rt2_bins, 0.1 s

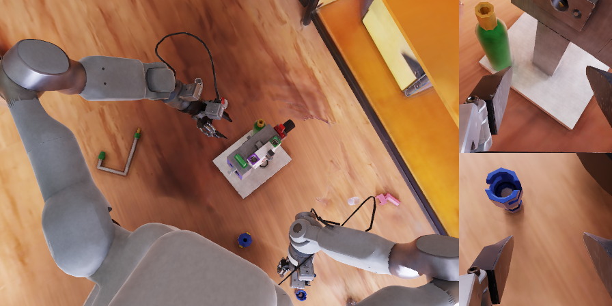R 103 -234 98, -41 -18 -89, -42 91 1, 57. L 417 165 234, 8 -67 -74, -97 -21 8, 58. Camera 122 3 1427, 19 10 -98, 46 -89 0

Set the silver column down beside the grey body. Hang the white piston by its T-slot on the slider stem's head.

0 128 120 128 128 125 135 114 133 129 124 129 128 136 110
